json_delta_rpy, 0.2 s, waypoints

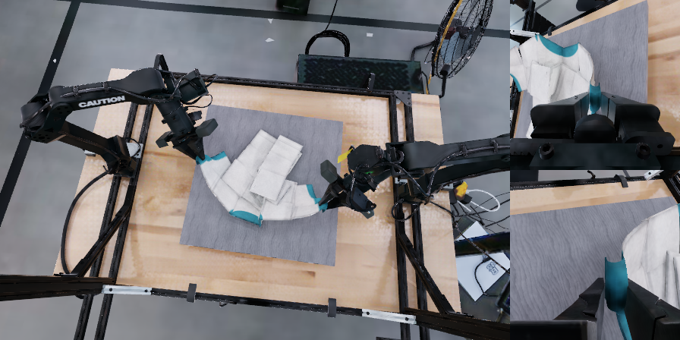R -103 -154 203, -43 63 -65, 44 77 46, 11. L -6 189 204, -57 -47 -68, -5 84 -54, 12. Camera -305 20 1022, 32 2 -95, 9 -100 1

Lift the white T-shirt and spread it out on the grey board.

{"right": {"position": {"x": 12.7, "y": -13.7, "z": 15.4}, "rotation": {"roll": 6.5, "pitch": 6.0, "yaw": -1.1}, "grip": 0.00}, "left": {"position": {"x": 0.0, "y": 7.2, "z": 15.9}, "rotation": {"roll": -1.2, "pitch": 7.5, "yaw": 5.7}, "grip": 0.00}}
